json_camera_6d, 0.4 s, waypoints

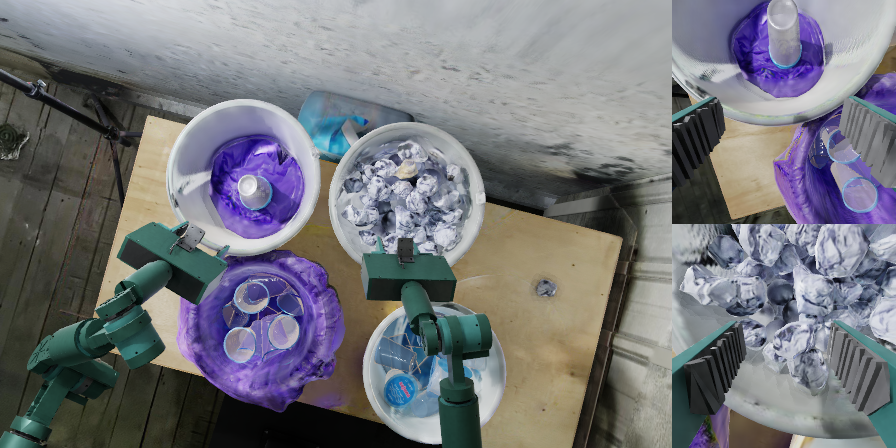R 115 42 1110, -8 -43 90, 99 4 10, 55. L -243 31 1049, 18 -26 95, 86 51 -2, 79. Camera 1384, 0 -4 -100
{"right": {"position": [0.115, 0.042, 1.110], "rotation": [0.077, -0.903, -0.422, 0.994, 0.037, 0.102], "gripper": 0.055}, "left": {"position": [-0.243, 0.031, 1.049], "rotation": [0.476, -0.821, -0.316, 0.861, 0.508, -0.022], "gripper": 0.079}}

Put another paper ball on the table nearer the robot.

{"right": {"position": [0.117, 0.032, 1.156], "rotation": [0.061, -0.908, -0.414, 0.993, 0.012, 0.120], "gripper": 0.048}, "left": {"position": [-0.241, 0.032, 1.050], "rotation": [0.471, -0.827, -0.307, 0.864, 0.503, -0.029], "gripper": 0.078}}
